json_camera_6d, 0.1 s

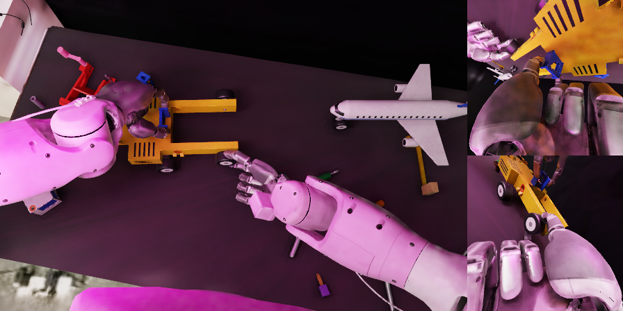R -11 11 774, -89 -42 17, 0 -38 -93, 43, tips -51 -71 200, -49 -125 200, -26 -78 97, -6 -81 91, 13 -87 80. L -149 -74 745, 28 29 92, -15 -93 34, 42, tips -52 73 194, -54 126 195, -28 80 95, -9 83 91, 11 89 80. Camera 802, 0 -30 -95
{"right": {"position": [-0.011, 0.011, 0.774], "rotation": [-0.455, 0.824, -0.338, 0.000, -0.379, -0.925], "gripper": 0.043, "thumb": [-0.051, -0.071, 0.200], "index": [-0.049, -0.125, 0.200], "middle": [-0.026, -0.078, 0.097], "ring": [-0.006, -0.081, 0.091], "little": [0.013, -0.087, 0.080]}, "left": {"position": [-0.149, -0.074, 0.745], "rotation": [-0.950, 0.229, 0.213, -0.148, -0.929, 0.340], "gripper": 0.042, "thumb": [-0.052, 0.073, 0.194], "index": [-0.054, 0.126, 0.195], "middle": [-0.028, 0.080, 0.095], "ring": [-0.009, 0.083, 0.091], "little": [0.011, 0.089, 0.080]}}

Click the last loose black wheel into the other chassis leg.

{"right": {"position": [-0.011, 0.010, 0.775], "rotation": [-0.456, 0.824, -0.336, 0.001, -0.377, -0.926], "gripper": 0.000, "thumb": [-0.051, -0.071, 0.200], "index": [-0.049, -0.125, 0.200], "middle": [-0.026, -0.078, 0.097], "ring": [-0.006, -0.081, 0.091], "little": [0.013, -0.087, 0.080]}, "left": {"position": [-0.149, -0.074, 0.745], "rotation": [-0.950, 0.229, 0.213, -0.147, -0.929, 0.341], "gripper": 0.000, "thumb": [-0.053, 0.073, 0.195], "index": [-0.054, 0.127, 0.195], "middle": [-0.028, 0.080, 0.095], "ring": [-0.009, 0.083, 0.091], "little": [0.011, 0.089, 0.080]}}
